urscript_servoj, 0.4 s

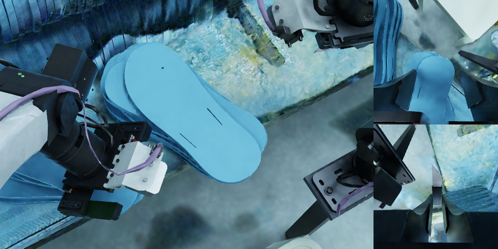R joints 8 63 66 -88 0 -67, 151 -321 194, 9 1 -100, 96 -27 8, 17. L joints -44 94 64 -63 35 93, 149 76 86, -43 -38 -82, -70 72 3, 86. Camera -80 89 804, 34 -19 -92, -48 -88 1
servoj([0.1326, 1.0982, 1.1576, -1.5413, -0.0024, -1.1607]) # right
rq_move(205) # right
servoj([-0.7597, 1.6404, 1.1110, -1.0979, 0.6068, 1.6231]) # left
rq_move(4) # left

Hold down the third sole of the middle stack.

rq_move(222) # right
servoj([-0.7536, 1.5653, 1.4937, -1.4352, 0.5601, 1.6142]) # left
rq_move(0) # left
